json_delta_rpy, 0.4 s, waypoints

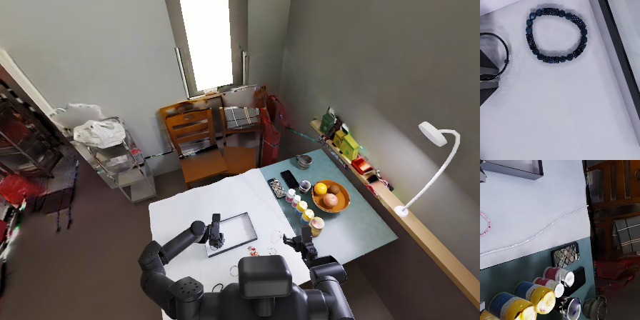R 359 -211 204, 81 15 -57, 17 -99 -3, 107. L 360 203 23, 0 -1 -100, 0 -100 1, 7. Camera -74 52 1316, 64 1 -77, -2 -100 -2

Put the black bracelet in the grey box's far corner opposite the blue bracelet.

{"left": {"position": {"x": -0.4, "y": -0.4, "z": -3.0}, "rotation": {"roll": 0.1, "pitch": 0.0, "yaw": 0.0}, "grip": 0.17}}
